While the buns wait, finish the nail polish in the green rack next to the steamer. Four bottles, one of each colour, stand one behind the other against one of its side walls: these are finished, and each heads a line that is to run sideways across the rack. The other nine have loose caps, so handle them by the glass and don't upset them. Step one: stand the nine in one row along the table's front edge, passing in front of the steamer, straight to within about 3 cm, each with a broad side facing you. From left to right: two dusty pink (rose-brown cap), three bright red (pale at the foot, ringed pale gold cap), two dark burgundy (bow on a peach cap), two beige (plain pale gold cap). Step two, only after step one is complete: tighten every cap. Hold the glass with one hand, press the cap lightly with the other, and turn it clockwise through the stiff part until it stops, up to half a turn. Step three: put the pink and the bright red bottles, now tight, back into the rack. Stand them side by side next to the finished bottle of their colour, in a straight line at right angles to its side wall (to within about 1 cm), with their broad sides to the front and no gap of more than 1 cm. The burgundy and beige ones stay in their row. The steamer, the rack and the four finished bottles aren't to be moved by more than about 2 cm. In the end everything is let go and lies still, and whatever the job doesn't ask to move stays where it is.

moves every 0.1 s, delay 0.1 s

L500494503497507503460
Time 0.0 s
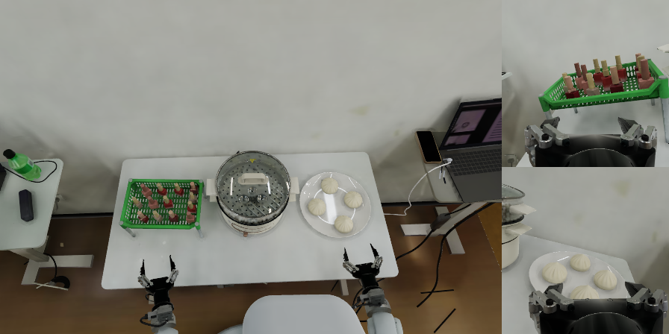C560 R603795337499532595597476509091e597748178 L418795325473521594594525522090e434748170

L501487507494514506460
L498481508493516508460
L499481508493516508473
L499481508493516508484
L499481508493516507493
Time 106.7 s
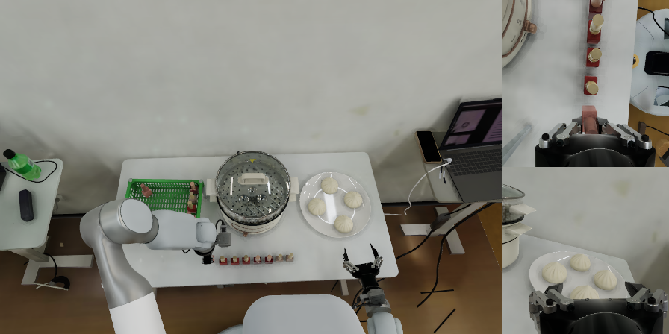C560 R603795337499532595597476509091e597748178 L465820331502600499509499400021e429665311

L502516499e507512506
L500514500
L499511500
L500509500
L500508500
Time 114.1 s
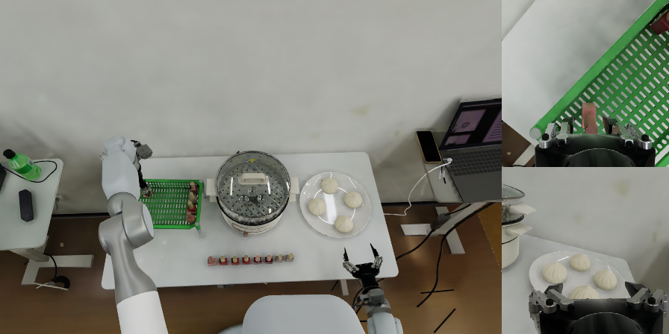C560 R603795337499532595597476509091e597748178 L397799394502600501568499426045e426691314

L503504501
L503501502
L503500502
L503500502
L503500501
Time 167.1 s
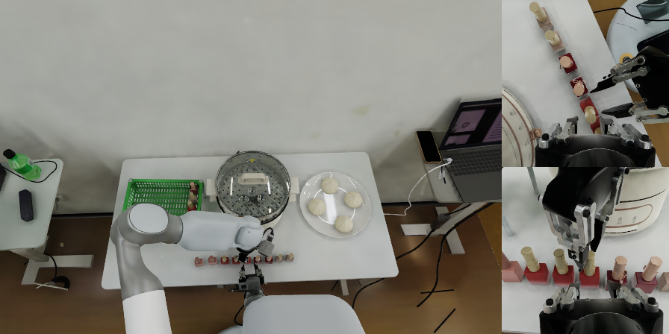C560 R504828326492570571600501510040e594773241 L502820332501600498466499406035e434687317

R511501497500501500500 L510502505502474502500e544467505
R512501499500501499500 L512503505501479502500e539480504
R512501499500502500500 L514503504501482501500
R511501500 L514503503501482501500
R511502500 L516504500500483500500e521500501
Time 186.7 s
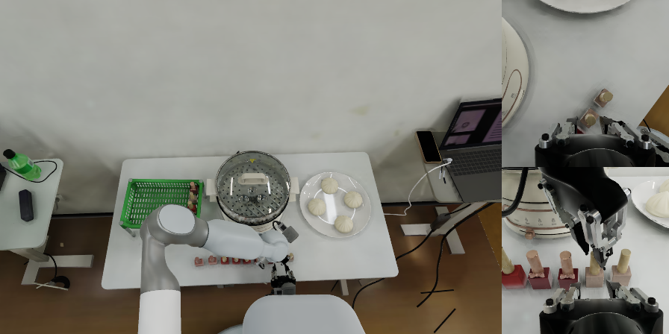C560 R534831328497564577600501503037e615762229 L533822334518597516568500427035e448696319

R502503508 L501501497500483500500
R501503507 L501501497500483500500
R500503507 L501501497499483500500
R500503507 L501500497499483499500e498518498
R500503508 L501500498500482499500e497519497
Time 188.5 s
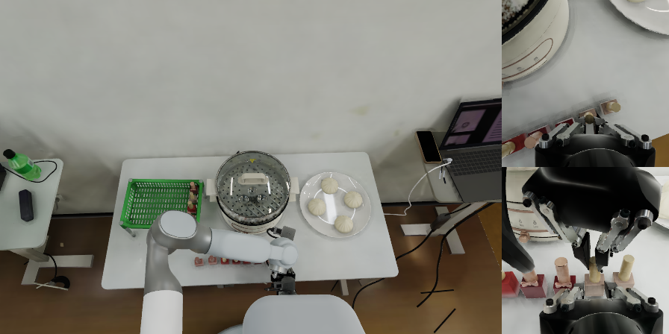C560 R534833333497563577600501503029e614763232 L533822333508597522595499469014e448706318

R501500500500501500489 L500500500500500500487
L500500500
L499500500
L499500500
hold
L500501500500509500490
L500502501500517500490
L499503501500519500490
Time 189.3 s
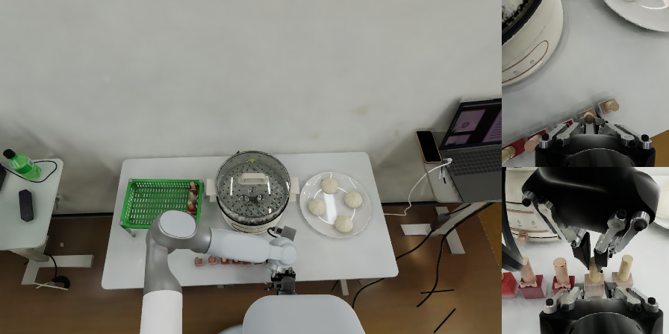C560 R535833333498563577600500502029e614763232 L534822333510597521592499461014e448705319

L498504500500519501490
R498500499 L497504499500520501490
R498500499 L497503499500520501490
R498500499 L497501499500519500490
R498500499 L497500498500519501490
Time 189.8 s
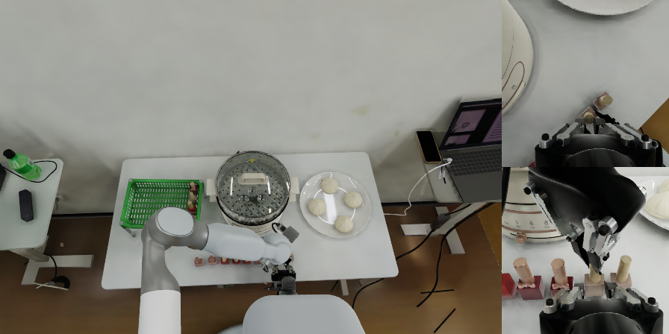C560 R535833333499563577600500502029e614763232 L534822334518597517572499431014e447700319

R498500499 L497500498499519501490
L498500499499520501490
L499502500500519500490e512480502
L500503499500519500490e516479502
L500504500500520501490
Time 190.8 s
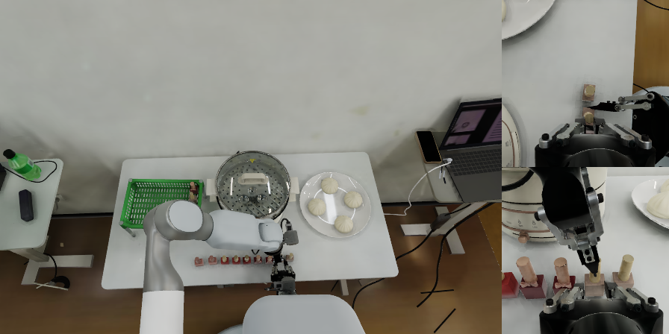C560 R534833333498563577600501502029e614763232 L534822334524597502509499400014e453686320

R502500500 L500500500500500500490
L500500499500505500490
hold
hold
hold
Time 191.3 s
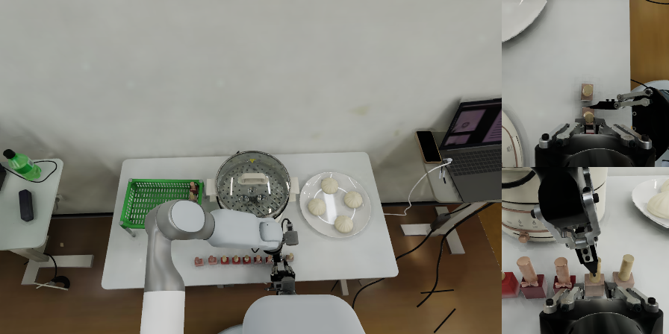C560 R534833333498563577600501502029e614763232 L534822334524597501506499400014e454685320

R501500500500500500514 L500500499500500500523
R501500500500500500509 L500500499500500500523
R501500500500500500506 L500500500500500500519
L500500500500500500506
hold
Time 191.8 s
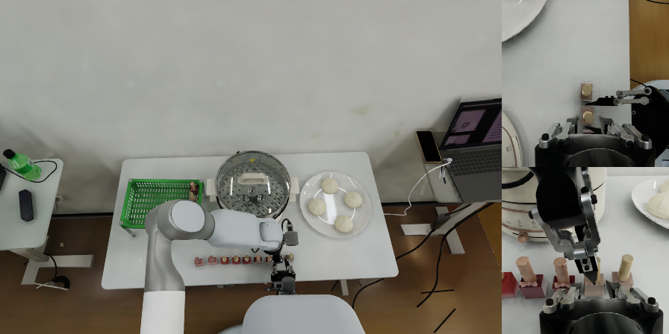C560 R535833333498563577600501502037e614763232 L534822334524597501506499400035e454686320

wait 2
R500498497 L506499501500498499500
R500497493 L512499501500495497500
R500496491 L516500501500494497500
R500496490 L515501500500495497500
R500496490 L516500500500495497500
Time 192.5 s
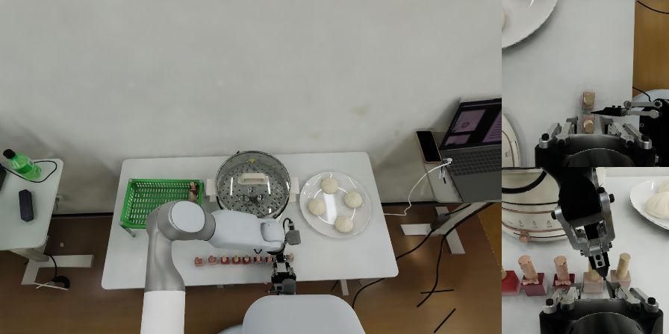C560 R535831331498563577600501502037e615762231 L538822334527596503512500401036e454688320

R500496490 L516500500500494496500
R503497492501499500500 L516500500500495496500
R506498493502499500500 L516501500500495496500
R509501495502500500500 L510501500500488498500
R509502497502500500500 L504501499500483499500
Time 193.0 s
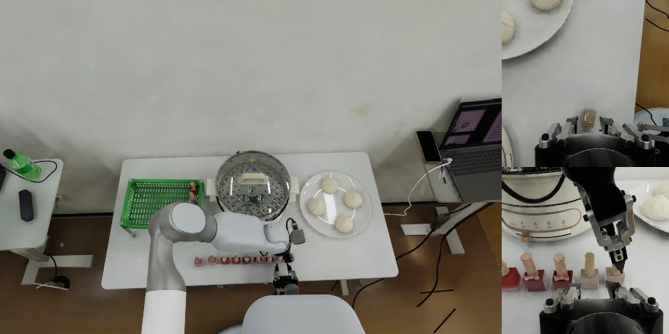C560 R537829328497562579600501502037e617760228 L545822336531595507523500403036e454692320

R510502499503499499500 L501500496499482500500
R512503499 L501500496499482499500
R511504498502500499500 L503500496499482499500
R511502499503500500500 L501501496499481500500
R511503499 L503500496500481499500
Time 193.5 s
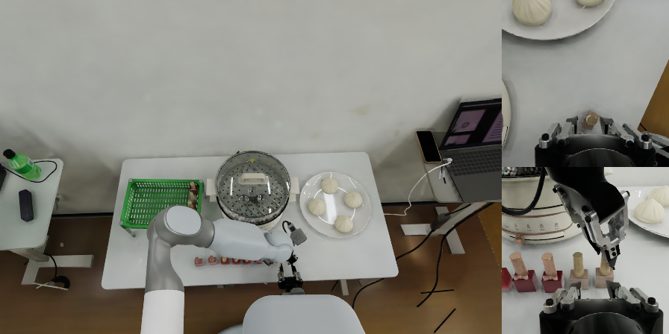C560 R541829328497557582600502503037e621757227 L544822336527595517555500416036e451698320

R512503500502500499500 L503500496500482499500
R511503503 L501501496499482499500e503511499
R509505504 L502500497499482499500
R506505507 L502500497500482500500
R503504510 L502500497500481500500
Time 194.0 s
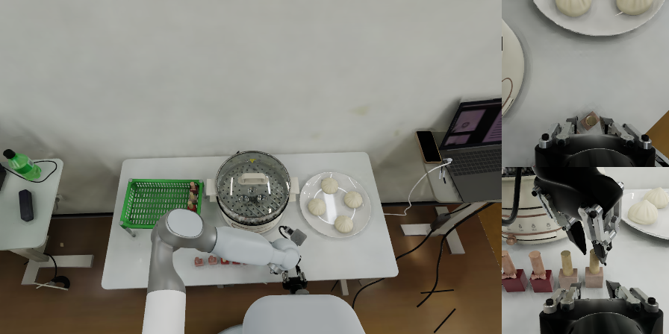C560 R545831328497556583600502503037e623755227 L544821336520594526580500440036e452704319

R502503511 L502501496499483500500
R500502510 L502501497499485499500
R499502508 L502500499500488499500
R499502508 L501501499500488500500
R499502509 L501501499499487500500
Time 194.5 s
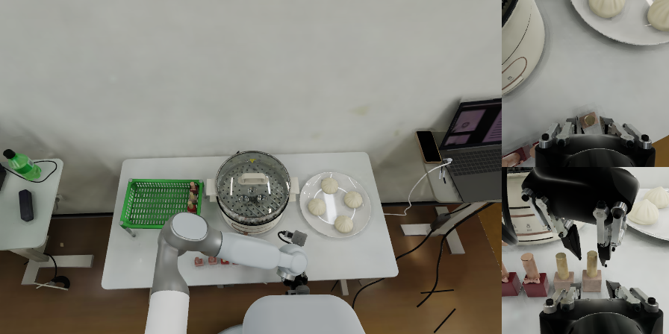C560 R546832332497556583600501503037e622756228 L544821335512594531593500464036e455710318

R499502508 L502501498499488500500
R499501506 L501500499500493500500
R499500503 L502500498
R499499502
R499499502
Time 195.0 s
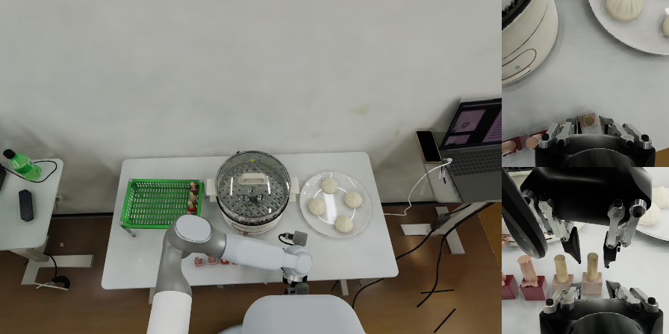C560 R546833334497556583600501503037e622756229 L544821335508594532597500476036e457712318

R499499502
hold
hold
hold
R501501500500500500480 L500500500500500500464
R501501500500500500480 L500500500500500500464
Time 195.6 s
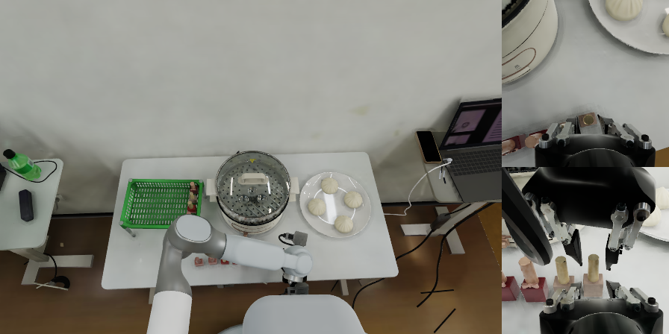C560 R546833334497555583600501503034e621757229 L544822334508594532597500477030e457712318

R500500500500500500486 L500500500500500500475
R500500500500500500489 L499501500500500500487
R500500500500500500489 L499500500500500500487
R500500500500500500489 L500500500500500500487
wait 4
L500500500500509500490
L500502501500517500490
L499503501500520500490
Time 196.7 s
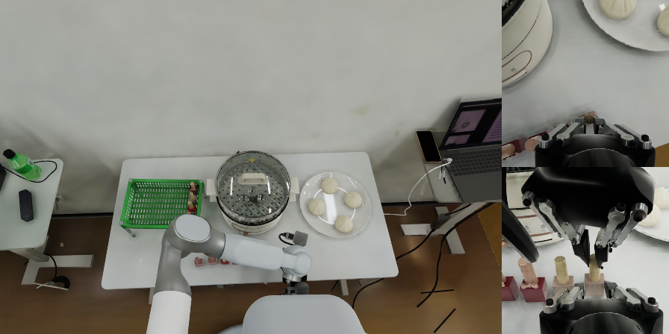C560 R546833334497555583600501502029e621757230 L545822335511594531595499468014e456711318

L499502500500520500490
L498500499500519500490
L498499499500519500490
L498499499500520501490
L499501499500520501490
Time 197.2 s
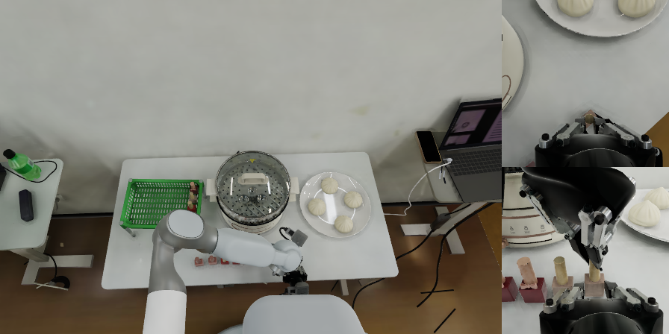C560 R546833335497555583600501502029e621757230 L545822335521594525578499437014e452705319

L500502500500520500490
L500503500499520500490
L499502499499519500490
L499500499500519500490
L498498498500519500490
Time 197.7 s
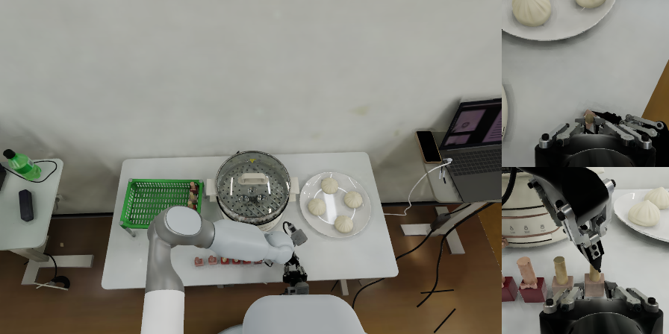C560 R546833334497555583600501502029e621756230 L546822335529594516550499413014e452698320

L498499499500519501490
L500501499500520501490
L502503499500520500490
L502503499500519500490
L500500500500500500490
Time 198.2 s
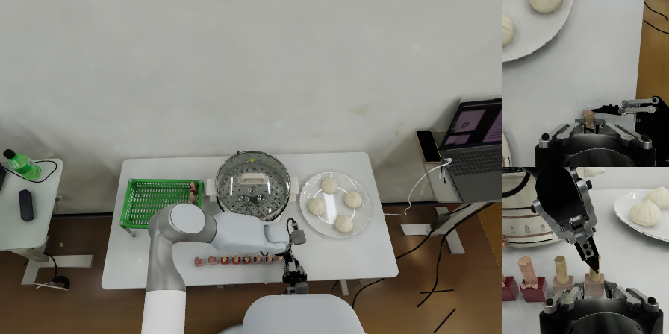C560 R546833334497555583600501502029e621756230 L546822335533594505516499401014e454692320

L500500500500500500490
L500500499500505500490
hold
hold
hold
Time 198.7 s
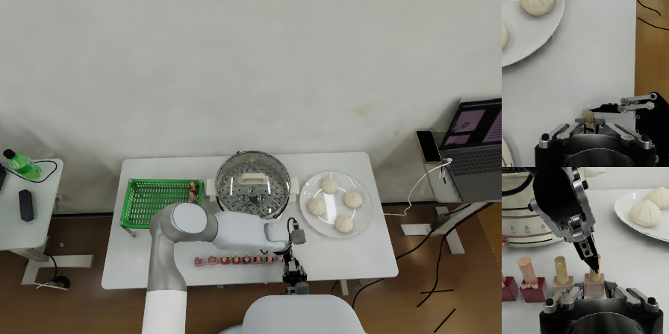C560 R546833334497555583600501503029e621756230 L546822335533594504513499401014e455691320

hold
R500500500500500500514 L501500499500500500523
R500500500500500500511 L501500499500500500523
R500500500500500500509 L500500500500500500519
L500500500500500500505
hold
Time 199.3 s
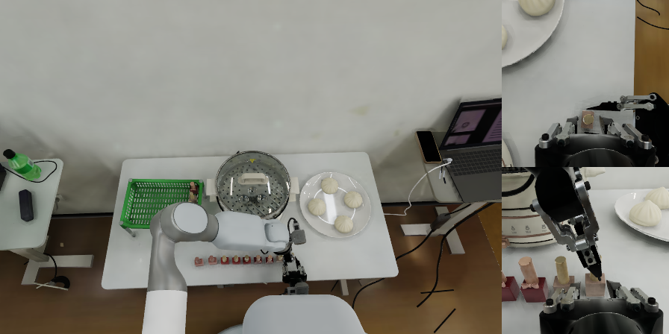C560 R545833334497555583600501503039e622756229 L546822335533594504513499401035e455690320

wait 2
R501494490 L500488500
R501487481 L500476500
R494488478498499500500 L496469502500498502500
R488491481496499499500 L492471501499497504500
R479495490496498499500 L483482501499498505500
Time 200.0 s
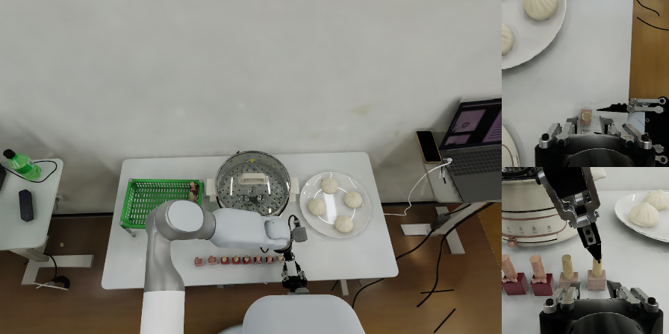C560 R544829328497557582600501503039e623755227 L545814335531595503515498401035e453685320

R471498497496498501500 L474492501500498505500
R469499502496498501500 L468498499499497506500
R468497503496498501500 L468500498499497506500e496481497
R468497503496499501500 L469499500500497506500e499479497
R468497503496499501500 L467499501500497506500
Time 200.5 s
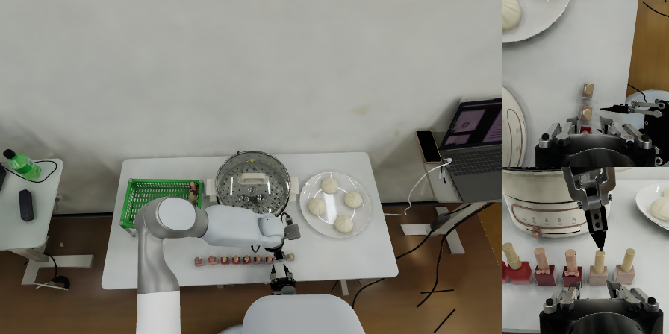C560 R532829326495563577600500507039e616761229 L532811334522598502520498402035e450678319

R468498502496498501500 L467499499499497506500
R468499502496498500500 L467500499499497506500e498484496
R469499503496498500500 L468499499499497506500e502481496
R467499503496498501500 L467499501499497506500
R469498503 L468499500499497506500
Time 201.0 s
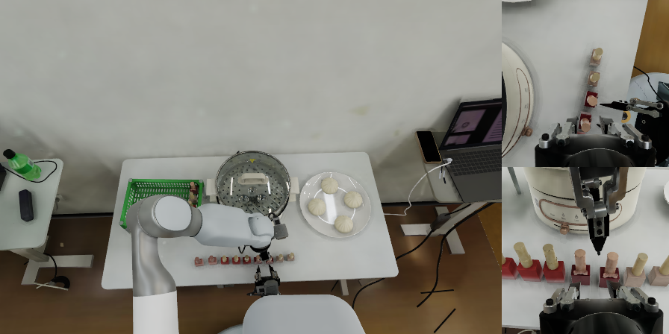C560 R517829325493569572599500510039e604769233 L516811333512599501525498403035e448670317

R469498502 L468500499499497506500
R480499502 L481499499500499504500e506487497
R482501503 L484503500500499503500e510489498
R483502505 L484506500500499503500
R482502504e484506512 L482507500499498503500
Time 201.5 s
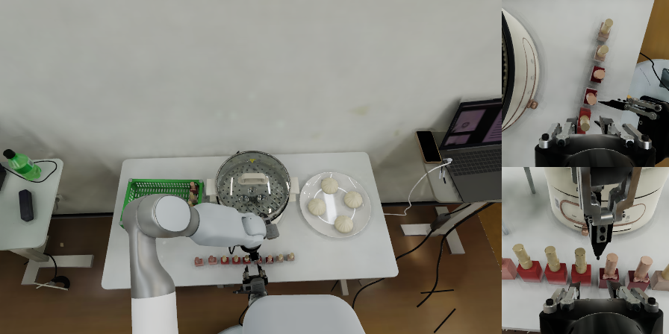C560 R506829326492570571599501511039e595773235 L505811332504600500529499404035e448666316

R489503507e491503513 L491509500
R495504510 L496511500
R499504510 L499510500e508504502
R499504508 L500508501e508503502
R500504508 L500507501
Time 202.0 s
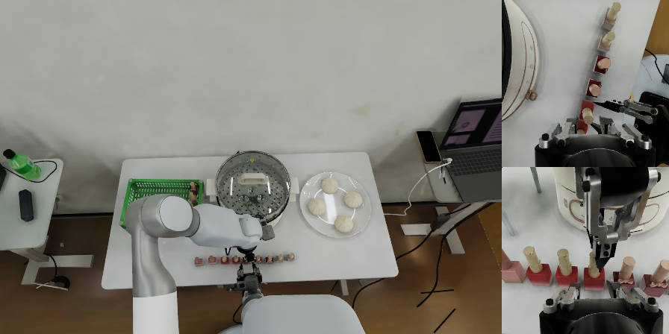C560 R501831328491570571599501511039e591774239 L501816332503600499530499405035e449668316

R500504509 L500508501
R500504509 L500509500
R501502507e500499511 L499506501
R501501504e501499509 L499503501
R502500503
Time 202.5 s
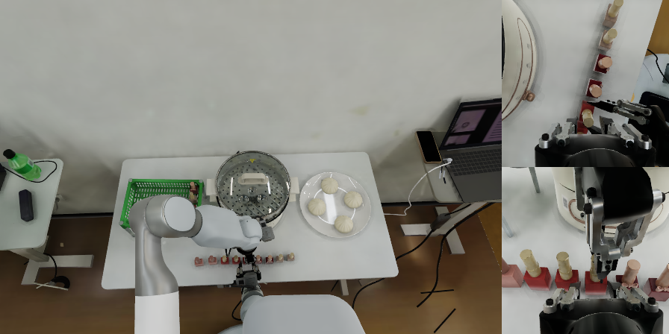C560 R500832331491570571599502511039e590775241 L501819332502600499530499405035e450670317

R503501502
R503501501
R503501501
hold
hold
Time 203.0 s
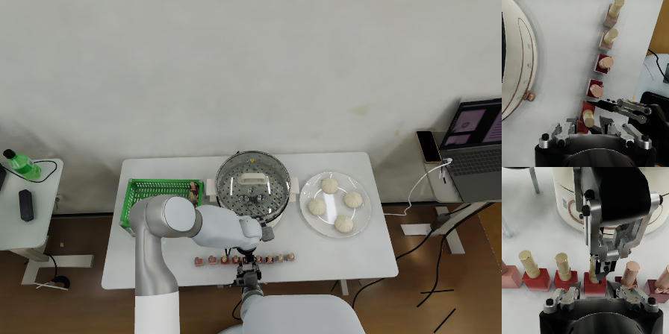C560 R501832331492570571599501511039e591774242 L501819332502600499530499405035e450670317

hold
R500500500499500500478 L500500500500500500465
R500500500499500500478 L500500500500500500465
R500499502500501500484 L500500500500500500476
R500498501500501500487 L500500500500500500486
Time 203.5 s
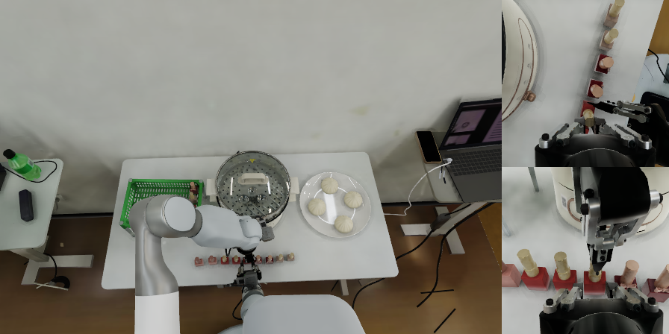C560 R501833331492571570599501511031e591774242 L501819332502600500530499405015e450670317

R499499501500500500487 L500500500500500500486
R499499501500500500487 L500500499500500500486
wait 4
L500500499500508500490
L500500499500517500490
L500500500500500500490
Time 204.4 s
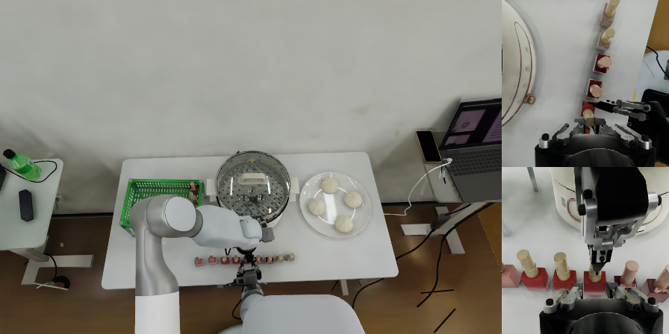C560 R501833331492571570599500510031e590775242 L501819332503600500522499402015e451670317

L500500500500500500490
L500500500500505500490
hold
L501500500
hold
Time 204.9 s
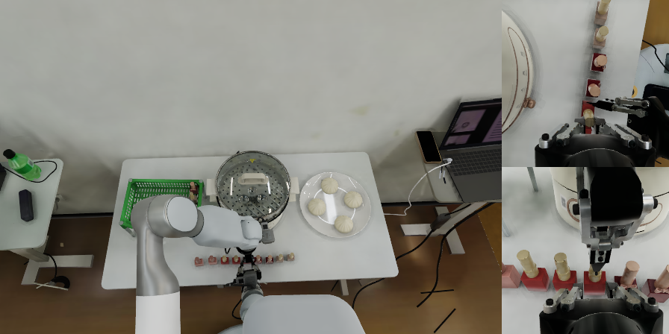C560 R501833331492571570599500510031e590774243 L501819333502600500518500402015e452670317

Re507496513
Re512493527
Re514490534
Re513488536
Re512486539
hold
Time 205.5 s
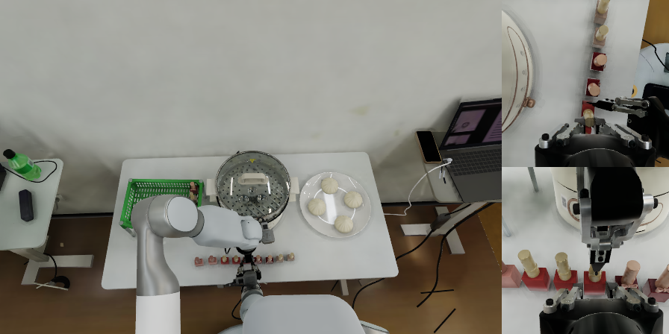C560 R501833331492571570599501510031e594772253 L501819332502600500518499402015e452669317

R502499501
R502500500 L502500499
R502500499 L502500499
R502500499 L502501499
hold
